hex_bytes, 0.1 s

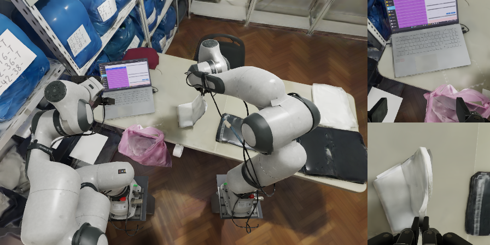R 113 910 659, 1 100 -2, 97 -1 -25, 9. L -396 777 508, -2 88 47, 100 2 0, 89. Camera 1160, 0 89 46, 100 0 0

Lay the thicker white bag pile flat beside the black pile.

8F08D380D800800800FF7800800800800800800000
